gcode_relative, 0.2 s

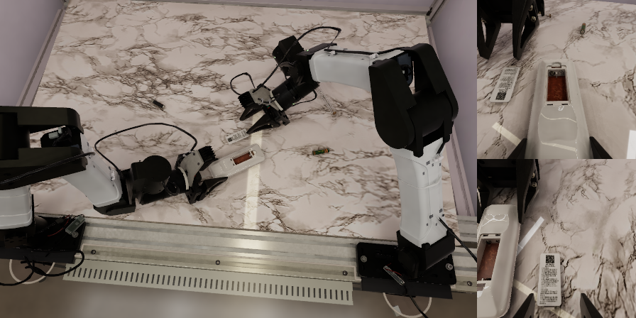R 300 -46 35, -38 73 -58, 88 48 3, 39. L 180 16 12, 48 -80 -37, -86 -51 0, 51. Camera -104 -57 716, 41 4 -91, 8 -100 0

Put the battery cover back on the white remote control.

T1 G91 G1 X0.5 Y-0.1 Z-0.3 A-0.2 B-0.2 C-0.1 S40.2
T2 G91 G1 X-0.6 Y0.0 Z0.0 A0.0 B0.0 C0.0 S10.2
